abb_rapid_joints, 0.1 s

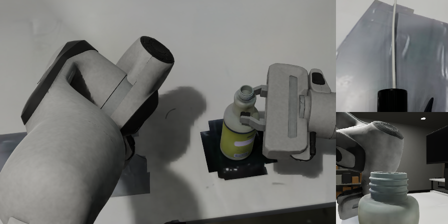R joints -13 45 -7 -103 94 86 -104, 634 -244 156, 32 95 1, 95 -32 0, 42. L joints -33 59 15 -72 19 113 -94, 671 70 58, -4 56 -83, 96 25 12, 46. Camera 162 -42 856, 57 -6 -82, -16 -99 -4
T_ROB_R: MoveAbsJ [-12.9,45.3,-6.8,-103.5,93.8,86.0,-103.7], vmax, fine, tool0;
T_ROB_R: g_MoveTo 41.9;
T_ROB_L: MoveAbsJ [-32.6,59.3,14.9,-71.7,18.6,112.5,-94.3], vmax, fine, tool0;
T_ROB_L: g_MoveTo 45.9;

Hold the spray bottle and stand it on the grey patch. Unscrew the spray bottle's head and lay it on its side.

T_ROB_R: g_MoveTo 31.8;
T_ROB_L: MoveAbsJ [-31.9,60.8,15.1,-71.5,18.5,113.7,-94.6], vmax, fine, tool0;
T_ROB_L: g_MoveTo 50.0;
